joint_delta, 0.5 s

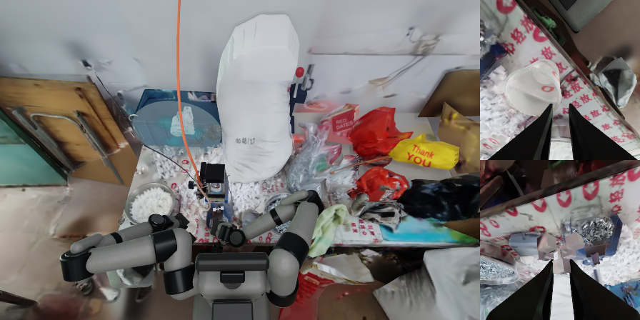R joints -72 24 -109 -132 -57 45 -80, 253 24 140, 36 -12 -93, 33 94 0, 18. L joints -24 105 -55 -149 -37 2 -49, 258 236 119, 8 -5 -100, -72 68 -9, 18. Camera -156 1 1302, 56 -3 -83, -2 -100 3

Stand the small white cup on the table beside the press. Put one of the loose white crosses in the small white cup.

R518302589645586490452486 L436522594686470169577514
